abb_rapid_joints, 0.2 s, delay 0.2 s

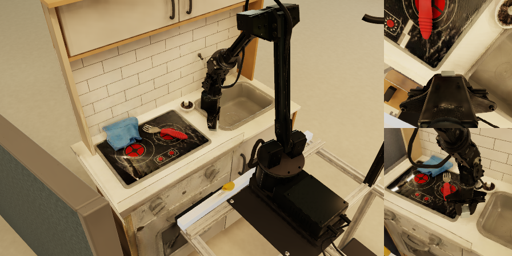R joints -8 17 37 3 36 -48, 261 -39 47, 0 1 -100, 61 -79 -1, 24. Camera -286 446 660, 60 -45 -66, -60 -80 0
MoveAbsJ [-8.2,17.2,37.1,3.3,36.1,-48.5], vmax, fine, tool0;
g_MoveTo 24.1;

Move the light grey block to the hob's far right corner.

MoveAbsJ [-7.5,17.1,36.6,2.8,36.1,-48.9], vmax, fine, tool0;
g_MoveTo 13.7;
